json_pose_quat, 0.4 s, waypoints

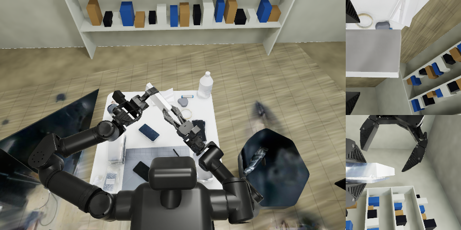R 499 17 335, 73 63 27, 66 -75 -2, 32. L 552 84 377, 71 -52 -47, 17 -53 83, 108. Camera -138 -15 1227, 56 0 -83, -2 -100 -2
{"right": {"position": [0.499, 0.017, 0.335], "rotation": [0.287, -0.570, -0.207, -0.742], "gripper": 0.032}, "left": {"position": [0.552, 0.084, 0.377], "rotation": [0.412, 0.819, 0.255, 0.306], "gripper": 0.108}}

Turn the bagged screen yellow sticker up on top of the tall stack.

{"right": {"position": [0.499, 0.019, 0.335], "rotation": [-0.046, -0.431, -0.426, -0.794], "gripper": 0.000}, "left": {"position": [0.549, 0.084, 0.368], "rotation": [0.408, 0.824, 0.256, 0.298]}}
